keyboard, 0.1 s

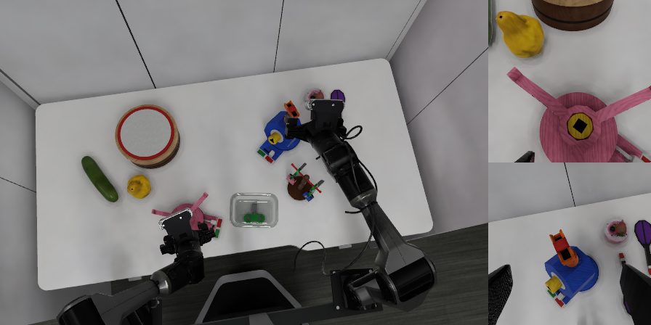R 157 964 383, -18 70 69, 98 19 7, 89. L -158 1148 127, -17 87 47, 95 1 33, 67. Camera 1257, 0 96 27, 100 0 0

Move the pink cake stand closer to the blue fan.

L> a2 f9 w5
